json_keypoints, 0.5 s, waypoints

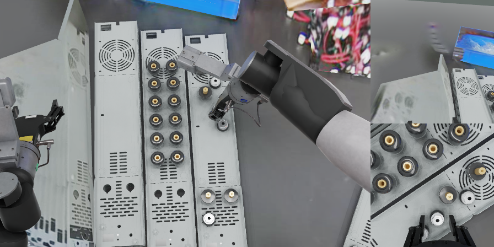R 535 11 42, 12 24 -96, 89 -46 -1, 41. L 438 376 205, 79 15 -59, 20 -98 1, 70. Camera 114 60 1097, 33 2 -94, 7 -100 0
{"right": {"points": [520.5, -17.9, 158.1, 507.6, 24.7, 42.6, 561.6, -3.4, 42.2]}, "left": {"points": [342.6, 357.8, 275.7, 446.6, 331.5, 205.4, 429.0, 420.2, 204.3]}}

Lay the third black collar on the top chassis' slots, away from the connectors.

{"right": {"points": [520.2, -18.9, 138.8, 508.3, 22.9, 23.1, 560.9, -4.5, 22.9]}, "left": {"points": [342.5, 357.8, 275.6, 446.5, 331.3, 205.3, 428.9, 420.0, 204.1]}}
